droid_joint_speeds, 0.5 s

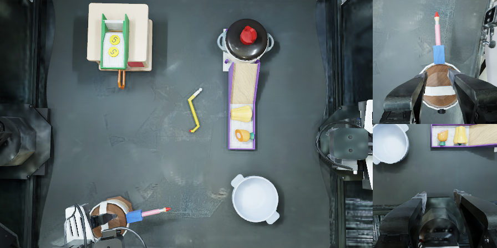R joints 0 -50 37 0 82 1, -5 -296 253, -1 34 -94, 100 0 -1, 36. L joints -43 -7 24 26 60 -66, -187 156 172, 12 -45 -89, -98 -20 -3, 29. Camera -3 1 854, 6 -1 -100, 0 -100 1

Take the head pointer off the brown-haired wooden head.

[0.00, 0.00, 0.00, 0.00, 0.00, 0.00, 0.42, 0.03, 0.11, 0.08, 0.07, -0.20, -0.12, 0.54]
